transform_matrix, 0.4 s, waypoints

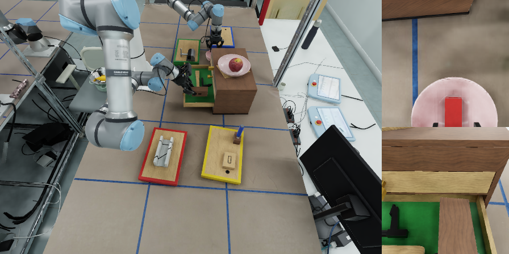R 402 -251 136, 66 5 -75, 8 -100 0, 43. L 532 252 88, 0 0 -100, -100 2 0, 46. Camera 415 -1131 1006, -2 57 -82, 100 5 1
right matrix: 0.747 0.075 0.660 0.402 0.059 -0.997 0.047 -0.251 0.662 0.005 -0.750 0.136; gripper: 0.043
left matrix: -0.018 -1.000 -0.001 0.532 -1.000 0.018 -0.004 0.252 0.004 0.001 -1.000 0.088; gripper: 0.046

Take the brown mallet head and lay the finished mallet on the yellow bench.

right matrix: 0.745 0.072 0.664 0.380 0.055 -0.997 0.047 -0.320 0.665 0.001 -0.747 0.255; gripper: 0.002
left matrix: -0.018 -1.000 -0.002 0.532 -1.000 0.018 -0.004 0.252 0.004 0.002 -1.000 0.088
